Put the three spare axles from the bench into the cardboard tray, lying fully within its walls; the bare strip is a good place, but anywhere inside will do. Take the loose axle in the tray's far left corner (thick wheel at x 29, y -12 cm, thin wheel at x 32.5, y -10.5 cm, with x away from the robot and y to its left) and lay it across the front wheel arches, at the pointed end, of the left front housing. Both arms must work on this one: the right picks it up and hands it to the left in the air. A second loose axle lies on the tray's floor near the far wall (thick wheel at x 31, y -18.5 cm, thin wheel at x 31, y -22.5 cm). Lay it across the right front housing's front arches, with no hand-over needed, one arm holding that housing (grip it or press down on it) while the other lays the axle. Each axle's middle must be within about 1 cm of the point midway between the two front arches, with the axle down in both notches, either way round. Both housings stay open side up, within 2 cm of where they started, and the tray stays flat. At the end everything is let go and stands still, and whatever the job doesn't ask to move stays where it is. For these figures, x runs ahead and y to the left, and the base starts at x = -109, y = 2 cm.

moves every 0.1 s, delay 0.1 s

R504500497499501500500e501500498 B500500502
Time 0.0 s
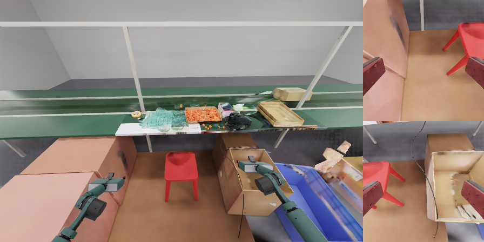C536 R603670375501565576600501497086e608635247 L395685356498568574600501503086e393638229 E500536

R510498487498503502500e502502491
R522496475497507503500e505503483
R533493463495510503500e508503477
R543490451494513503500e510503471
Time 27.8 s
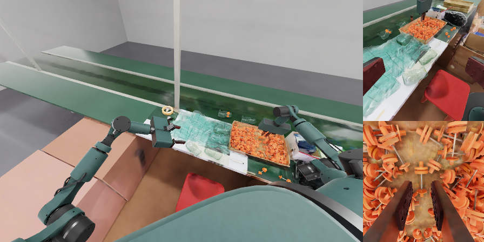C547 R656675388505598517594500467019e647608303 L506624347586547521525499403086e421607263 E479547

hold
R498500500500501500500e498501500
R494499499500504500500e495506499
R490498497501508501500e492511496
R485498494502512502500e488516493
R485497490502516503500e485521490
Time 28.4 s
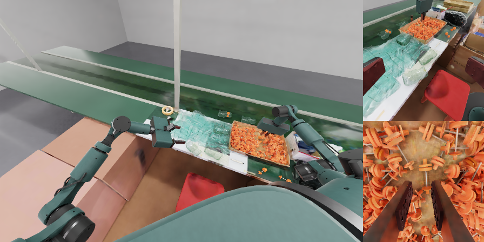C547 R652674387506598518589503455019e643612301 L506624347586547521525499403086e421607263 E479547

R488496485502521503500e481524488
R493496478502526503500e478526485
R500498470502531504500e476527481
R507500461501535504500e473527478
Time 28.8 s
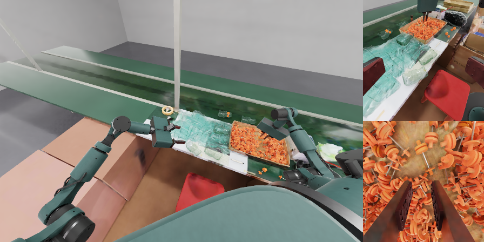C547 R650672378508598518564509424019e634622294 L505624347586547521525499403086e421607263 E479547

R513502451500539503500e472525476
R516504442499542502500e471523473
R517507433497542502500e471520472
R516508427496542501500e472517472
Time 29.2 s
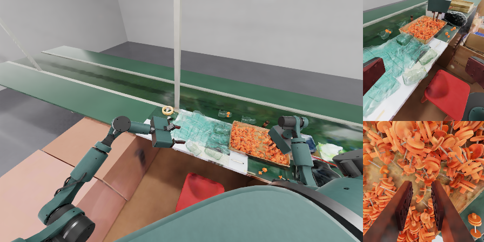C547 R657673353513599510506509401019e623632284 L506624347586547521525499403086e421607263 E479547

R513508426495540500500e474514473
R509507430495536500500e477511476
R505505439495530500500e481508480
R502503453496522499500e486505486
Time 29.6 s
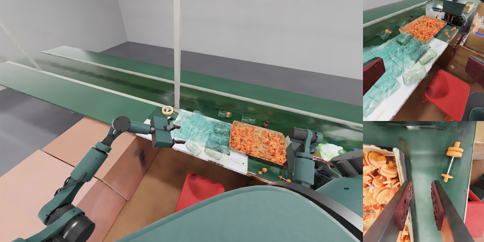C546 R660677321515599494451502413019e612638273 L504625345586547521524499403086e420608262 E479547

R501502473498512499500e491503491
R500501490499504500500e497501497
R500500498
hold
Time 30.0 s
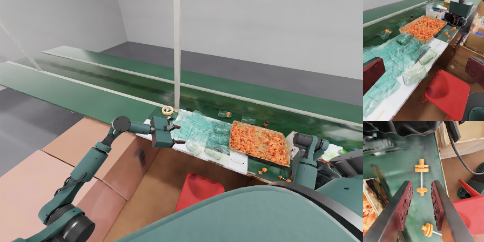C546 R660677314515598491442501418019e609639269 L504625345586547521524499403086e420608262 E479547

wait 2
R500506500
R500512500
R500514500
R499514501
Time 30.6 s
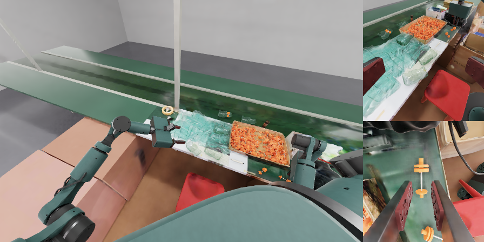C546 R660681314515598491442501418019e608639268 L504625345586547521524499403086e420608262 E479547

R499513501
R500513500
R500514500
R500513500
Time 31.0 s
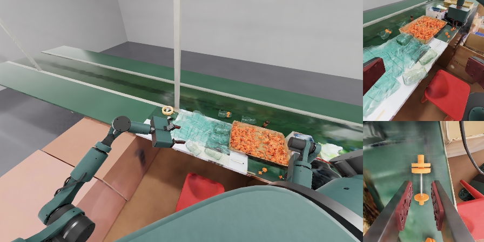C546 R660687314515598491442501418019e606640267 L504625345586547521524499403086e420608262 E479547

R500510500
R500507500
R500504500
R500503500
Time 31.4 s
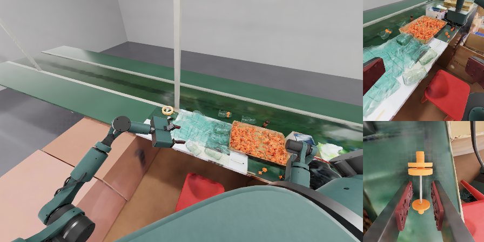C546 R660690314514598490442501418019e606640266 L504625345586547521524499403086e420608262 E479547

R500501500500500501495
R500500500500500501495
R501500500500500500491
R500500500500500500492
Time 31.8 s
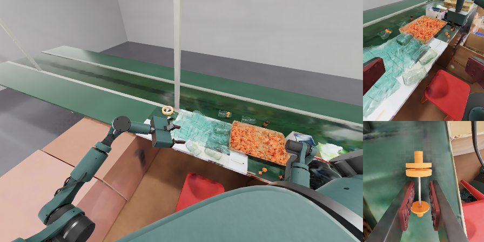C546 R660691314514599490442500419009e605640266 L504625345586547521524499403086e420608262 E479547

R500500500500500500495
R500500500500500500495
hold
hold
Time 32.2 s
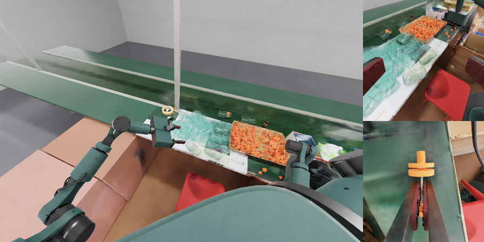C546 R660691314514599490442500419002e606640266 L504625345586547521524499403086e420608262 E479547

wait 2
R500494500500500500505
R500488500
R501486500
R500486500
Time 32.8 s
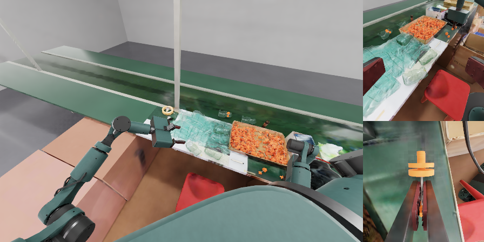C546 R660687313514598490442500419002e606640267 L504625345586547521524499403086e420608262 E479547

R500490500
R500490500
R500487500
R501486501
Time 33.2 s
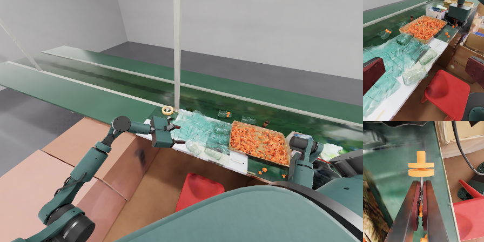C546 R660682313514598490442500419002e607639268 L504625345586547521524499403086e420608262 E479547

R500487500
R500490500
R500496500
hold
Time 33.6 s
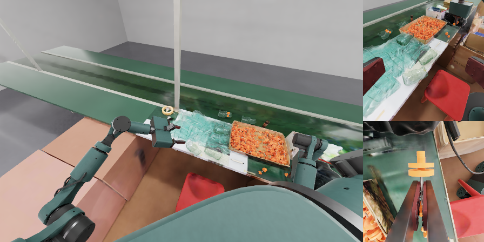C546 R660678313514598490442500419002e609639270 L504625345586547521524499403086e420608262 E479547

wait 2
R501499506501497500500e503499501
R503496521502489499500e509498504
R505493539504479498500e517495507
R504490554506470498500e525492510
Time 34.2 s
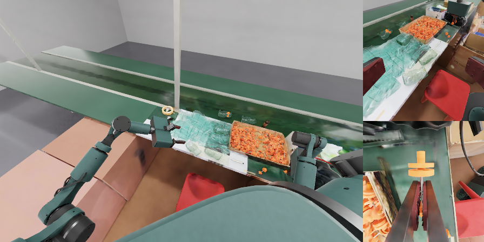C546 R661676323516599496457503410002e614637272 L504625345586547521524499403086e420608262 E479547

R500487563506463498500e531488512
R494486566505458497500e535485514
R489488564504455496500e537481514
R484491558502454496500e538477514
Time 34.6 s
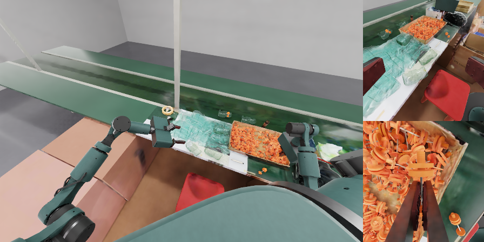C546 R658671352516597515520512403002e627631277 L504625345586547521524499403086e420608262 E479547

R482496547499456496500e538474514
R483501535497459496500e536473513
R486505524496462496500e532472511
R490509515496467497500e528473509
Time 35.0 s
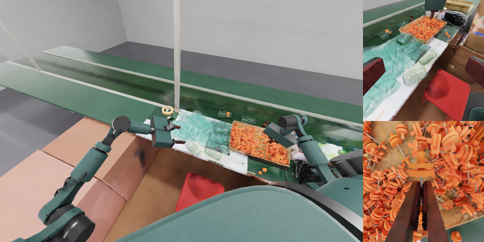C546 R650671369510597521576506436002e642620283 L504625345586547521524499403086e420608262 E479547

R495510507495474498500e524475507
R500509502495480498500e519479506
R502507500497486498500e513484504
R502505499498493499500e507491501
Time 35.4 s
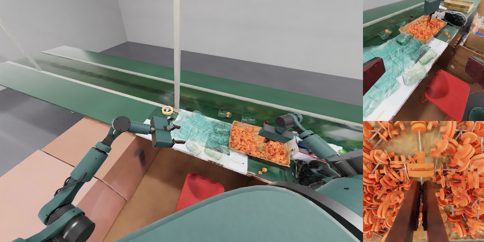C546 R649675371506598517593500464002e650612285 L504625345586547521524499403086e420608262 E479547

R501502499e502497501
hold
hold
hold
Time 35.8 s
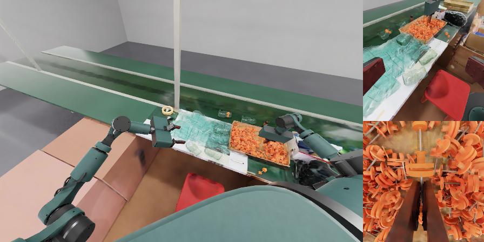C546 R649676370506598516594499465002e651610286 L504625345586547521524499403086e420608262 E479547

hold
R500506500
R500512500
R500513500
R499514500
R500514500
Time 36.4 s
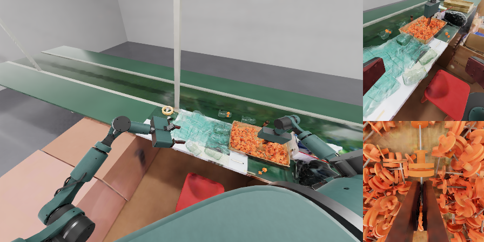C546 R649681370506598516594500465002e650611285 L504625345586547521524499403086e420608262 E479547

R500514500
R500509500500499501500
R499504500
R500503500
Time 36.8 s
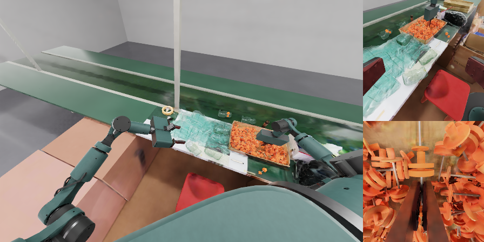C546 R649685370506598516594500466002e649612285 L504625345586547521524499403086e420608262 E479547

R500502500500500500514e503496500
R499501500500500500507e504496500
hold
hold
